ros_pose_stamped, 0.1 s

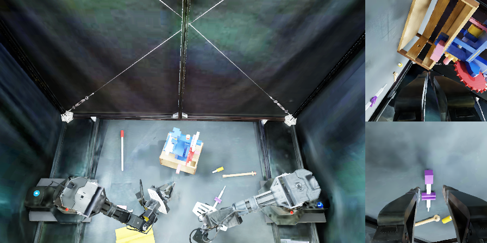R -54 -143 50, 21 -12 -97, 51 86 0, 31. L 59 28 87, 82 -52 -25, 45 32 83, 0. Camera -214 21 1231, 45 -3 -89, 0 -100 3
right_pose: {position: {x: -0.0537, y: -0.1431, z: 0.0504}, orientation: {x: 0.264, y: 0.956, z: -0.032, w: 0.121}}
right_gripper: {position: 0.0312}
left_pose: {position: {x: 0.0589, y: 0.0282, z: 0.0874}, orientation: {x: 0.566, y: 0.550, z: 0.145, w: 0.597}}
left_gripper: {position: 0.0000}

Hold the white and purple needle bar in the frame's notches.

right_pose: {position: {x: -0.0441, y: -0.1500, z: 0.0316}, orientation: {x: 0.274, y: 0.953, z: -0.036, w: 0.126}}
right_gripper: {position: 0.0324}
left_pose: {position: {x: 0.0587, y: 0.0282, z: 0.0872}, orientation: {x: 0.566, y: 0.550, z: 0.145, w: 0.597}}
